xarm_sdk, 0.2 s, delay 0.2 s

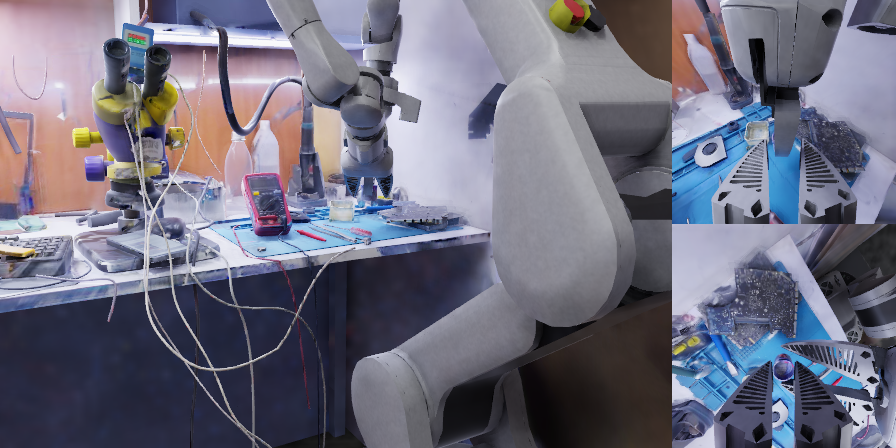R 479 -138 88, -2 10 -99, -82 57 7, 37. L 466 -133 83, 65 -45 -61, -57 -82 0, 59. Camera -643 540 288, 86 -46 -21, -47 -88 1
right.set_servo_cartesian([479.1, -137.9, 88.2, 175.8, 4.1, -125.2])
right.set_gripper_position(265)
left.set_servo_cartesian([466.3, -133.3, 82.6, -179.6, -52.6, -35.1])
left.set_gripper_position(417)

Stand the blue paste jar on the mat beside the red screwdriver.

right.set_servo_cartesian([475.9, -133.9, 82.0, 175.0, 4.3, -125.3])
right.set_gripper_position(0)
left.set_servo_cartesian([410.1, -72.6, 106.6, -180.5, -47.3, -32.3])
left.set_gripper_position(422)
